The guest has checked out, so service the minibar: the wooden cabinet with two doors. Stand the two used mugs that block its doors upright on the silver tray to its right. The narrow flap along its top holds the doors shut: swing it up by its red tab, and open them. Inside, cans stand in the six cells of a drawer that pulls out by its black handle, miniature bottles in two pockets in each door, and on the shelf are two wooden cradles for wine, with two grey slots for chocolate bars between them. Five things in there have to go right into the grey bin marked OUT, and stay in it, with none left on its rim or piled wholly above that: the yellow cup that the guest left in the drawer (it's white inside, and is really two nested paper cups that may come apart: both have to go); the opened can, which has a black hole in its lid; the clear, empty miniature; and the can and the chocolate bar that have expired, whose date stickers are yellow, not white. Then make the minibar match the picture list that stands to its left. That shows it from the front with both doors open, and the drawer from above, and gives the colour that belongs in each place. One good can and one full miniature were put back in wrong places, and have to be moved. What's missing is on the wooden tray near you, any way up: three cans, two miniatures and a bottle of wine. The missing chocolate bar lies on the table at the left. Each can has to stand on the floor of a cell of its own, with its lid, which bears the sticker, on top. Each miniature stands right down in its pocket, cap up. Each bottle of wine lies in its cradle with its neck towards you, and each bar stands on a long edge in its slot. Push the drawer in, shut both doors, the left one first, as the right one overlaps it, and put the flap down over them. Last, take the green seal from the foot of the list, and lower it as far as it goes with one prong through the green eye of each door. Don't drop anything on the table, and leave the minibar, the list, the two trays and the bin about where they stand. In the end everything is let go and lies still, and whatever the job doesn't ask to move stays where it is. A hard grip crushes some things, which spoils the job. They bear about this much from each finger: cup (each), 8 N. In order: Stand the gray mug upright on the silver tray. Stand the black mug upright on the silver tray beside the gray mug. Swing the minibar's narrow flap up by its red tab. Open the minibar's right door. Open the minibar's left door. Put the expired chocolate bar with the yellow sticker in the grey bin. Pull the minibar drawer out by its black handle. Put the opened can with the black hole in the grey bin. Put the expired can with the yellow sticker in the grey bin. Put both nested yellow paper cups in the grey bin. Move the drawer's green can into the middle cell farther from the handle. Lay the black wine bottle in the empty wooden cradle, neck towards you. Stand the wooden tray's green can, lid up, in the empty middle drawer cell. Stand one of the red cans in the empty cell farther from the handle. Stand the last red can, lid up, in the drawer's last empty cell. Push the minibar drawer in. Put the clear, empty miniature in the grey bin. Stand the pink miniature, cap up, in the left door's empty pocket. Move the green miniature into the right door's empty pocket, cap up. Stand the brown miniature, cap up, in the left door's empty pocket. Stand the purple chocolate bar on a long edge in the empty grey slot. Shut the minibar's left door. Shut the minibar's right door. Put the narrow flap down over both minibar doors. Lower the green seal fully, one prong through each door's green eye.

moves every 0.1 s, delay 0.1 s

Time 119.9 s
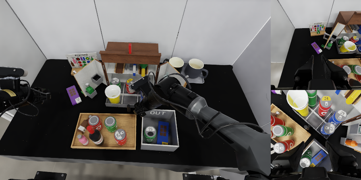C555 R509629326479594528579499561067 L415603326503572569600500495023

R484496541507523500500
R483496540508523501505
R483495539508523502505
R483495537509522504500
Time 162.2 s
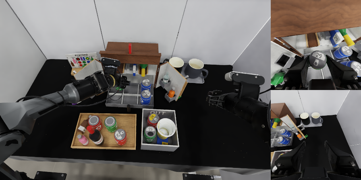C555 R574602321506569572599502489061 L482625359519570569597497476050

L515490500506498502500
L511495502505498503500
L507500501503498504500
L506503501502498504500
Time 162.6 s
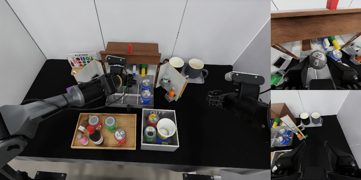C555 R574602321506569572599502489061 L488620359520564574597497476050

L505503501501499503500
L505503502502499503500
L505503502502499503500
L505503503502498504500
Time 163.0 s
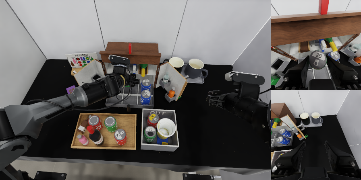C555 R574602321506569572599502489061 L491619359520563575597498476050

L503504502502498504500
L500505501501498503500
L498506500500498503500
L497506500499499503500
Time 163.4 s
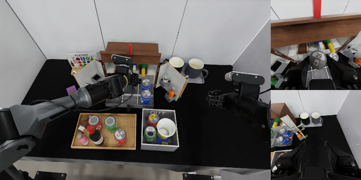C555 R574602321506569572599502489061 L493618360519561577597499476050

L497506500499499503500
L497506500499499503500
L497506500
L498504499
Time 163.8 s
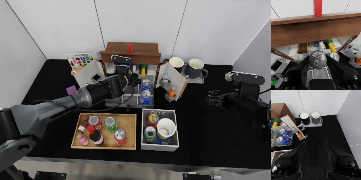C555 R574602321506569572599502489061 L492619360518561577597500477050

hold
hold
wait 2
L500507500
L500514500
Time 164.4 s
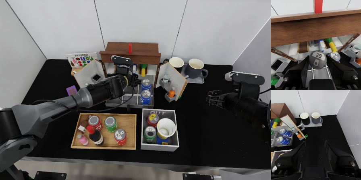C555 R574602321506569572599502489061 L492620360517562577597501477050

L500521501
L502525502
L502525504
L501523506
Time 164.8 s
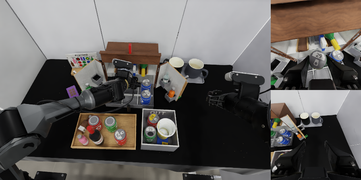C555 R574602321506569572599502489061 L492625360516562577597503478050

L500523505
L500522504
L500517502
L502514503498500499500
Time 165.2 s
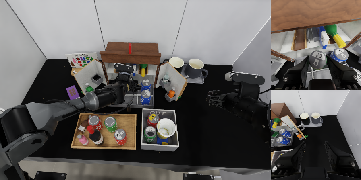C555 R574602321506569572599502489061 L492631362516561577597503477050

L503512503496500499500
L504511504495500499500
L504507504495500498500
L503506504494499498500
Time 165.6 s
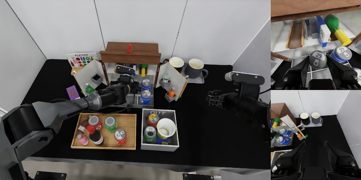C555 R574602321506569572599502489061 L493635362516564575597503477050

L502507504493499498500
L501508505493499499500
L499507504494499499500
L498505502496499499500
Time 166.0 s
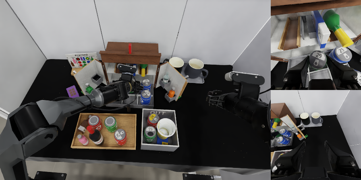C555 R574602321506569572599502489061 L495637363517569571597501476050

L498502502
L498500502
L498500502
L498500502
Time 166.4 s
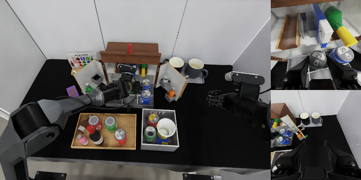C555 R574602321506569572599502489061 L495638363517570569597501476050

hold
hold
hold
hold
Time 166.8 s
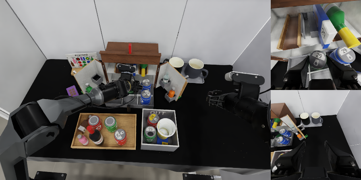C555 R574602321506569572599502489061 L494638364516570569597500477050

hold
L501500500500500500514
hold
L500500500500500500496
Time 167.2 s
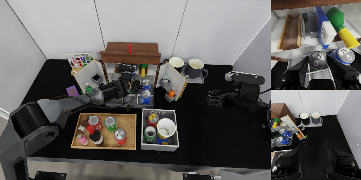C555 R574602321506569572599502489061 L494638364517570569597499477059

L499503498499500501491
L499503498499500501494
L499503498
L499503498
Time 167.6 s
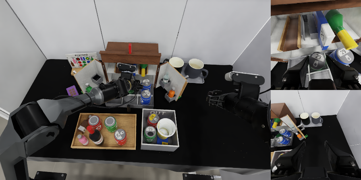C555 R574602321506569572599502489061 L495637364517570570597499477052

L499503498
L499503498499499500520
L500502498499499500520
L500502499500500500510
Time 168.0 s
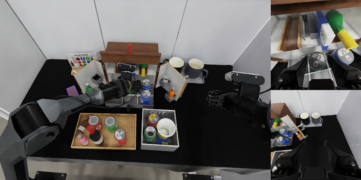C555 R574602321506569572599502489061 L494637364517570569597499477066

L500502499
hold
hold
L500486495
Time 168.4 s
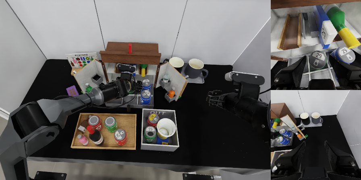C555 R574602321506569572599502489061 L494638364516571569597499478071

L499473489
L491460481500502501500
L485454476499503502500
L475456471497505503495
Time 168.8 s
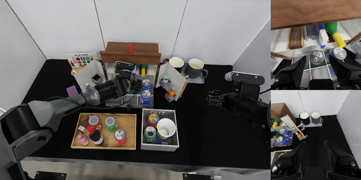C555 R574602321506569572599502489061 L493630360517570569597499476071

L468460467496507504495
L468468466495509505491
L469474468496509504491
L471478470496509504494
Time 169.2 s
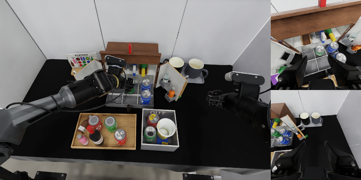C555 R574602321506569572599502489061 L485616350521573565595502468062

L480485480497506502500
L481487478497507502492
L480488473496509502495
L477486466496511502500
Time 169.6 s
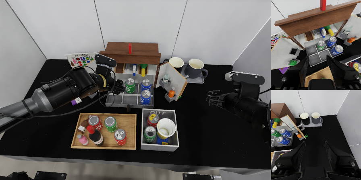C555 R574602321506569572599502489061 L478610342524576561592504460053

L484489475497508501500
L485491473497509500495
L484492469497511500495
L482491462496514501493
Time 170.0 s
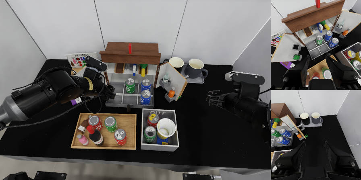C555 R574602321506569572599502489061 L472606332529578556587503450049

L488493473497510500500
L489494471498512499493
L489496467498514499495
L489496464498515499500
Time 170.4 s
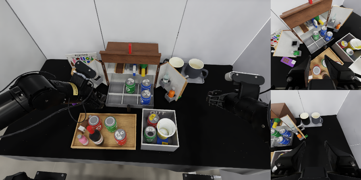C555 R574602321506569572599502489061 L467604322536579549579502439041

L491497461498517498500
L492499459498518498500
L494500465499516498500
L494503468499515499500
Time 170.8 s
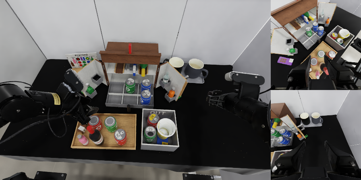C555 R574602321506569572599502489061 L463603310546579540566499425040

L494506472499514500500
L495508474499513500500
L496507478500511500500
L498504485500507500500
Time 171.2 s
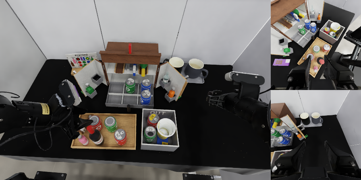C555 R574602321506569572599502489061 L461605301551580532554499416040

L498503489500505500500
L497504491499504501500
L497505491499505501500
L497505491499505501500
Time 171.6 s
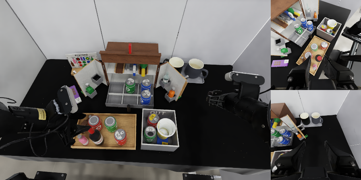C555 R574602321506569572599502489061 L460606297552581529549500413040

L498505492499504501500
L498505492499504500500
L498505493499503500500
L499503495
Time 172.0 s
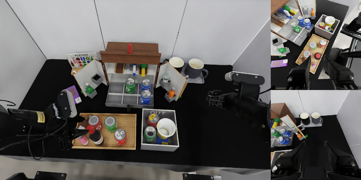C555 R574602321506569572599502489061 L459608295552582526545500411040

L500501497
L501499498
L501499498
L501499498
hold
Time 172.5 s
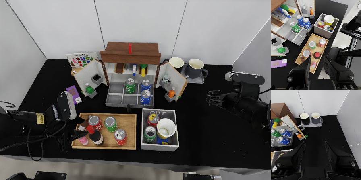C555 R574602321506569572599502489061 L458609294552582526544500410040

hold
hold
hold
hold
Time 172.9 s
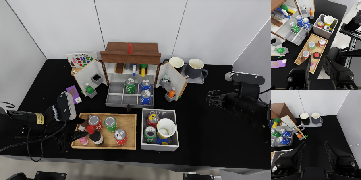C555 R574602321506569572599502489061 L459608294552581525544499410040

L502508502
L505517503
L507522505
L509523508
L510520508
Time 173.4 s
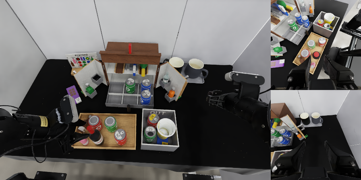C555 R574602321506569572599502489061 L459613293552582525544499410040

L509517507
L507511506
L505506505
L504501504501501500467
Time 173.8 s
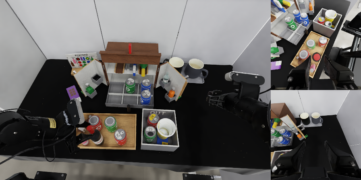C555 R574602321506569572599502489061 L461619295552582525544499410040

L504501503500501500467
L504501503500500500482
L504500503500500499490
L503500503500500499490
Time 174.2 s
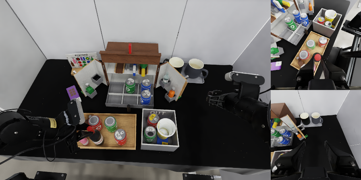C555 R574602321506569572599502489061 L461619295552582524544499410018

L503499503501500499490
L501490502
L500482502
L499478501
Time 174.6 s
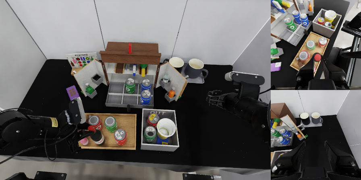C555 R574602321506569572599502489061 L462618295552582524544499410018

L498476499
L497483499
L497490498
L497494498
